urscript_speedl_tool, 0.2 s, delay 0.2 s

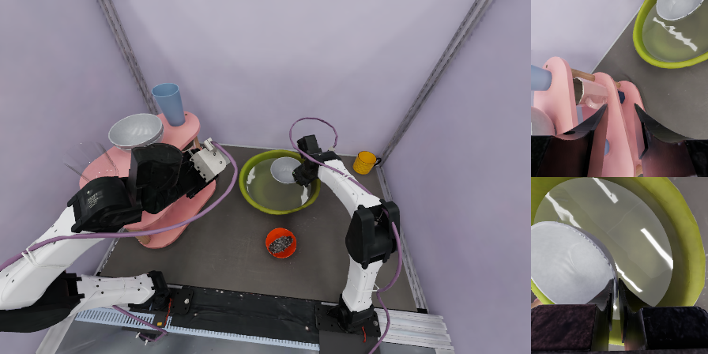R 149 682 523, 8 86 50, 59 37 -72, 5. L -157 434 361, 38 41 83, 60 57 -56, 29. Camera 827, 2 79 62, 100 -2 0

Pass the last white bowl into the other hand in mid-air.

speedl(in_tool([-0.040, 0.030, -0.059, 0.22, -0.08, -0.33]), a=5) # right
rq_move(255) # right
speedl(in_tool([0.008, 0.110, 0.048, -0.30, 0.18, 0.24]), a=5) # left
rq_move(168) # left
